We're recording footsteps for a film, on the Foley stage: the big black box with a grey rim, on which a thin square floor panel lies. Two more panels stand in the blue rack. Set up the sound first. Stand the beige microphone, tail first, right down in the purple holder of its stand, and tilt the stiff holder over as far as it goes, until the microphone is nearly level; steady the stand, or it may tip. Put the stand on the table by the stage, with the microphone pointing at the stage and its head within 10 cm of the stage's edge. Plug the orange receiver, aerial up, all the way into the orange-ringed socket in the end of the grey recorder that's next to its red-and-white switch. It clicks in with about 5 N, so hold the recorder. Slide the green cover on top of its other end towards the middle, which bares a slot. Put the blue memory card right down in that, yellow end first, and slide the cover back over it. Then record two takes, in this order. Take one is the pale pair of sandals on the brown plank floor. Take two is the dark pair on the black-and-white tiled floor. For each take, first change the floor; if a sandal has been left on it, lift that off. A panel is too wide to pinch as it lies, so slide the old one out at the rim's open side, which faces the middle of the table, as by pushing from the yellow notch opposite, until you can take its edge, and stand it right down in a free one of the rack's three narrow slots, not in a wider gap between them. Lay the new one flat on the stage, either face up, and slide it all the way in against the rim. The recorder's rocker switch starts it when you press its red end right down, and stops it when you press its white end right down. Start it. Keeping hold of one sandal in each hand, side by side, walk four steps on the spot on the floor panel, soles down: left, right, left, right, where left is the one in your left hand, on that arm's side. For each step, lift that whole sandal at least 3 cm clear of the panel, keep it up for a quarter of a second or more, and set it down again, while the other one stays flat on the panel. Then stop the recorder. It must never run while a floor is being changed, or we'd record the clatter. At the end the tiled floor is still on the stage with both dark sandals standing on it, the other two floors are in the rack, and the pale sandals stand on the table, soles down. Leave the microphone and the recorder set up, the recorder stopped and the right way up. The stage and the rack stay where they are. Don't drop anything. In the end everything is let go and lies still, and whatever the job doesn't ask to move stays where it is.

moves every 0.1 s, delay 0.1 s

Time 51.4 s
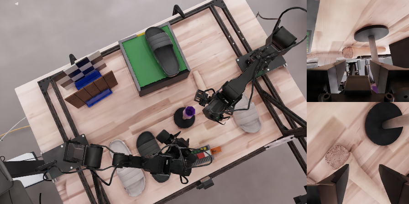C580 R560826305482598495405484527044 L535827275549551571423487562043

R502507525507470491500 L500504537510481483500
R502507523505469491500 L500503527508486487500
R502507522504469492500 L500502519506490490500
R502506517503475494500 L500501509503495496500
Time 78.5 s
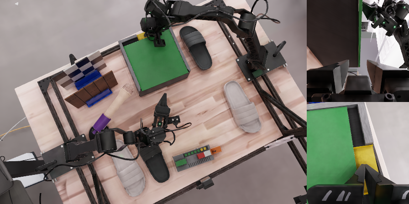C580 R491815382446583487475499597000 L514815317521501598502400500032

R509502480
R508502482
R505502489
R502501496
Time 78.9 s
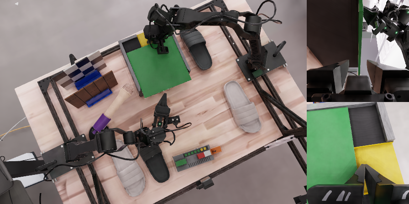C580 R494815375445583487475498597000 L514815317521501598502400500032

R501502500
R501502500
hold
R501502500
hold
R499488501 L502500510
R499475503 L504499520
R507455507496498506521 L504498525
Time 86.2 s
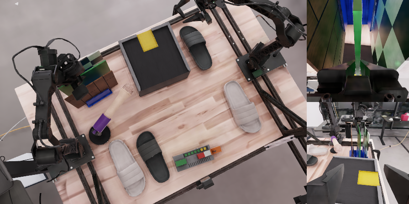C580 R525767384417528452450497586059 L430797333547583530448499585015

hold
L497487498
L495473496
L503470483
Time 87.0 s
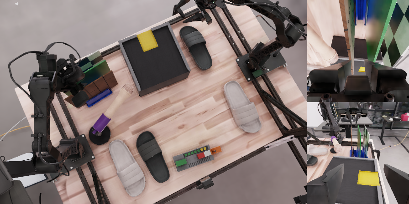C580 R525767384417528452450497586059 L434787323547583529448499585024

L507524499
L504523504
L504521502
L502512501500500500476
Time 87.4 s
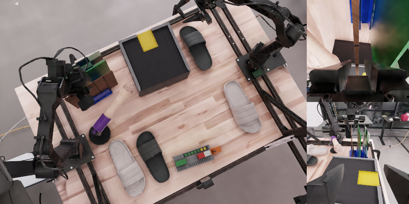C580 R525767384417528452450497586059 L437795322547583529448499585024

L501504501500500500476
L500500500500500500488
hold
hold
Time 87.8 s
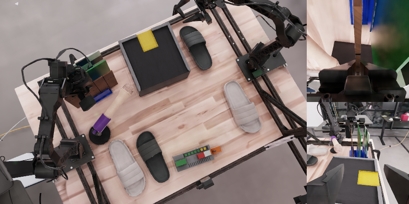C580 R525767384417528452450497586059 L437798322547583529448499585005

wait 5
L501489499
L501478498500500501496
L503465496503500502496
L505459493504500503496
L516455493512496505496
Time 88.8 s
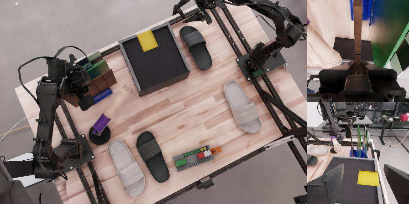C580 R525767384417528452450497586059 L438790321545584530448498585005

L527456493519493506496
L541464496525492502496
L550471499528494499496
L556484503526497496496
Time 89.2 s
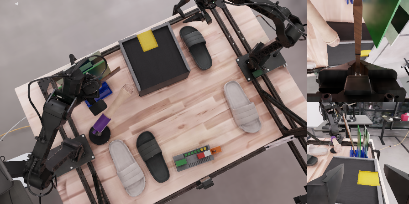C580 R525767384417528452450497586059 L451772319537574556442471577005

L558491504525499495496
L559502505524501498496
L559506505525501501496
L553511508525502508496
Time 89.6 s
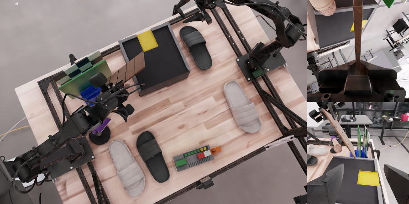C580 R525767384417528452450497586059 L475769320540548578441449562005

L547514509524502514496
L540518509523501519496
L536521509521500521496
L533524509520500522496
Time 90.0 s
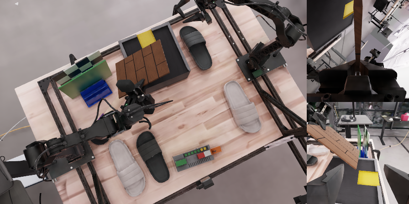C580 R525767384417528452450497586059 L493776323536528589457420542005

L532526509519499523496
L533531509519498524496
L533535509518496524496
L531541509516495518496
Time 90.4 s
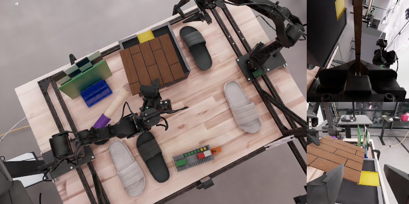C580 R525767384417528452450497586059 L507788326528514595486403518005

L528544508515494512496
L519540505510496503496
L510533503506497499496
L504526503502498497496
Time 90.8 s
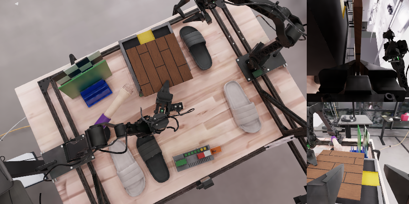C580 R525767384417528452450497586059 L516804329521500598500400500005

L501521502
L501510501
L500504500
hold
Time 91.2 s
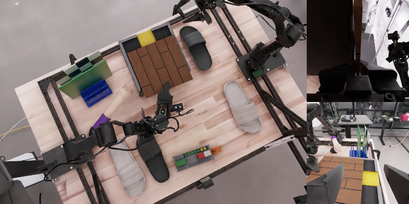C580 R525767384417528452450497586059 L517811329520499598498400499005

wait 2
R503504487500499497500 L499503502501500499496
R506507474499498495500 L498506503
R511511457499496491490 L497507501
R514514448499495488490 L497506499500500502496
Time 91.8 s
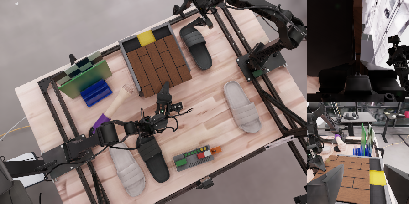C580 R527768377419532450448500585058 L516813330519498598496400498005

R517515442501493487486 L499505499499500503496
R517516443501493487491 L500506500498500504496
R518517443502493486488 L500504500498500503496
R519516443502492486492 L500502500
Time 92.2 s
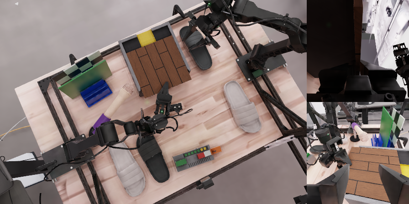C580 R533774354431546444441509580042 L516814330520500598501400500005

R520517444504492485488 L500501500500500500522
R520517444505492485492 L500501500500500500522
R519516445507494485488 L505501488500500500529
R519516444507495485492 L510501476500500500514
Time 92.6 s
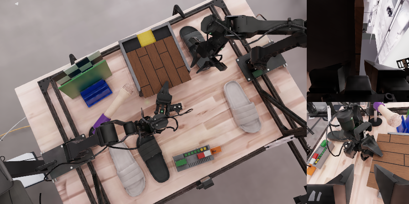C580 R541781330449562440435518573028 L516814329519500598501400500027

R517518445509497485487 L510500476489499496512
R516519445510499486491 L506500483477498493506
R513520445512502488490 L500500493467498489507
R511521444512503489494 L497501500463498488500
